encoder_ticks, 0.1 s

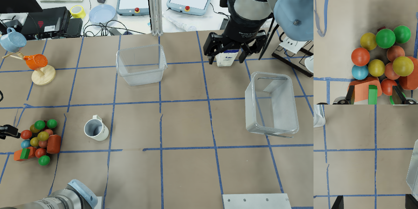R joints 93 -87 82 -85 -89 2, 506 -212 365, 0 1 -100, 0 -100 -1, 88. L joints -39 -85 -123 -62 90 49, 355 605 145, -1 0 -100, 4 -100 0, 58. Camera 176 -21 795, 41 4 -91, -2 -100 -5
3103,1053,2982,1079,1033,2074,88,1608,1085,644,1342,3067,2607,58

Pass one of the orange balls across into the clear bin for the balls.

3103,1053,2982,1079,1033,2074,88,1595,960,652,1462,3062,2571,58
